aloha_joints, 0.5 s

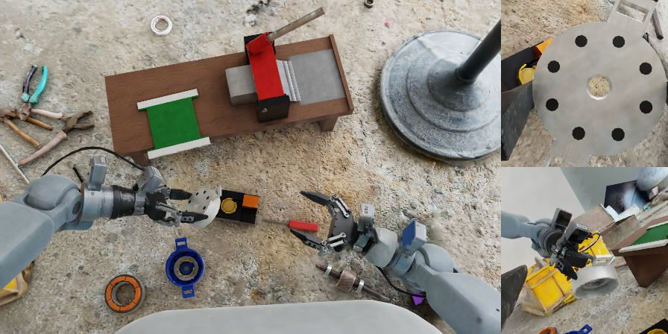R joints -67 51 -13 64 69 33 -69, 307 -94 228, 41 90 16, 84 -31 -45, 100. L joints 36 -40 41 -69 -62 9 55, 342 103 155, 0 -90 -44, -67 -33 66, 86. Camera 104 7 1197, 29 -2 -96, -5 -100 0
[0.633, -0.695, 0.709, -1.205, -1.086, 0.164, 0.952, 0.85, -1.166, 0.885, -0.228, 1.121, 1.211, 0.576, -1.212, 0.99]

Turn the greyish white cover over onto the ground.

[0.690, -0.778, 0.654, -1.158, -1.331, 0.257, 1.075, 0.44, -1.206, 0.945, -0.168, 1.217, 1.186, 0.509, -1.141, 1.00]
